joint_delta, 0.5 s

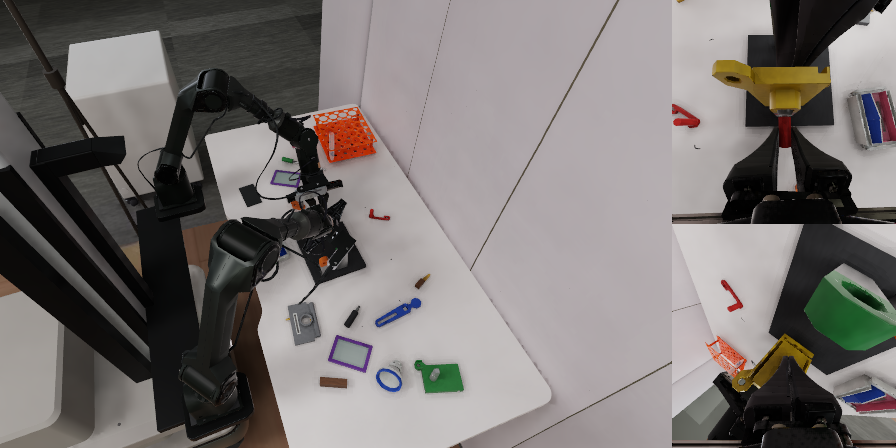R joints 36 117 -71 36 19 67, 360 24 81, 29 50 -82, -79 -35 -50, 0. L joints -16 119 -72 -41 44 103, 361 95 60, 2 -49 -87, -100 -3 0, 14. Camera 134 -627 959, 22 58 -78, 93 -36 0

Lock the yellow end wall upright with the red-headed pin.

R500500499499500502500 L491505491505500487486
